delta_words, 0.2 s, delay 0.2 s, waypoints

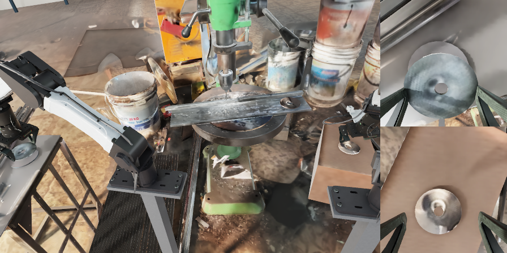R 609 787 824, -1 94 35, 100 0 4, 98. L -674 563 676, -19 98 8, 37 -1 93, 89. Camera 1065, -7 61 79, 99 11 0

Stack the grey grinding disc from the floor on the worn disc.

R left 6 down 28 near 4 tipnear 2 tipleft 1 open 1 L left 12 down 18 away 1 tipnear 1 cw 1 tipright 1 close 14
